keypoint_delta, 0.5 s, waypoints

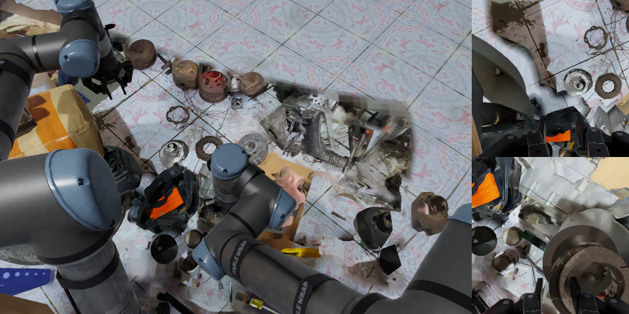R -14 945 329, 0 100 0, 98 0 19, 34. L -343 827 645, 1 100 -2, 91 0 42, 38. Camera 1254, 0 89 47, 100 0 0

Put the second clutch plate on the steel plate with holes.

R500500501534501504466501492 L500500500496500498504500502
